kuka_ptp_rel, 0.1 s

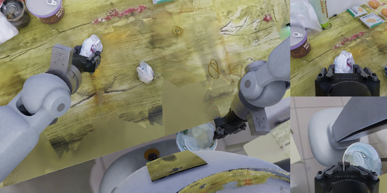R joints -162 -48 48 115 -27 1 -12, 108 -190 -60, -27 32 -91, 25 93 26, 4. L joints 43 -36 30 -115 -70 37 -29, 450 86 63, 54 -36 -76, -56 -83 0, 45. Camera 101 36 1003, 18 -6 -98, -30 -95 0

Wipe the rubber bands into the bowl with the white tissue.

R: PTP_REL {A1 -0.02, A2 -0.08, A3 0.01, A4 -0.05, A5 -0.02, A6 -0.04, A7 -0.06}
R: GRIP(0.0)
L: PTP_REL {A1 -3.27, A2 -0.10, A3 3.10, A4 0.81, A5 -0.12, A6 -0.63, A7 1.22}
L: GRIP(40.3)
